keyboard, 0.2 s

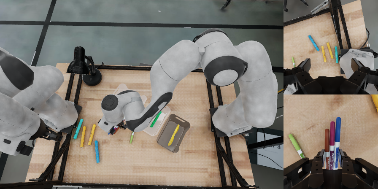R -110 979 263, 0 100 0, -81 0 59, 28. L -343 692 140, 0 100 -1, -95 0 31, 85. Camera 1043, 2 91 42, 100 -2 0

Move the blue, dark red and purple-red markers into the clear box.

R> a2 r11 s2 e4 x28
